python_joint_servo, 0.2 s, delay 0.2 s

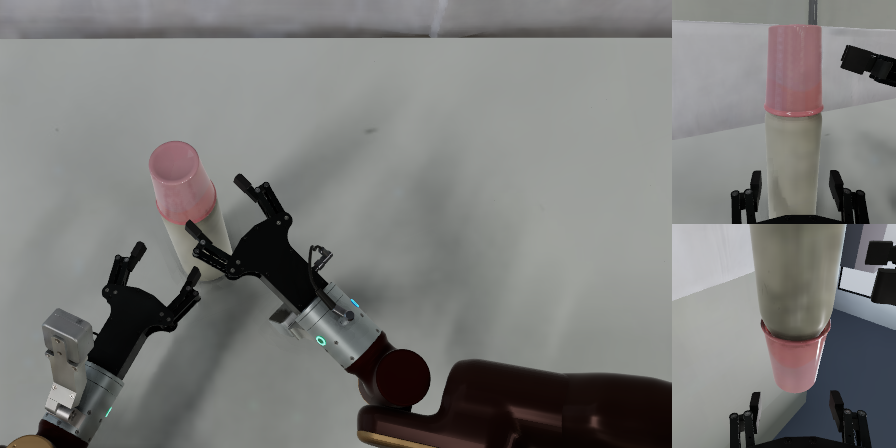R joints 60 12 -98 -78 -128 35 28, 482 192 227, 63 73 28, -76 65 0, 65. L joints 18 28 -7 -100 -29 -8 -27, 460 268 118, 91 -42 0, -42 -91 0, 66. Camera 86 64 1043, 42 1 -91, 2 -100 0
right.servo_j([1.039, 0.202, -1.711, -1.364, -2.238, 0.608, 0.496])
right.gripper.move(0.065)
left.servo_j([0.306, 0.482, -0.129, -1.747, -0.510, -0.136, -0.469])
left.gripper.move(0.066)

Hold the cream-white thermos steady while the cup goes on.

right.servo_j([1.035, 0.252, -1.723, -1.435, -2.261, 0.603, 0.524])
right.gripper.move(0.066)
left.servo_j([0.348, 0.488, -0.155, -1.764, -0.523, -0.153, -0.483])
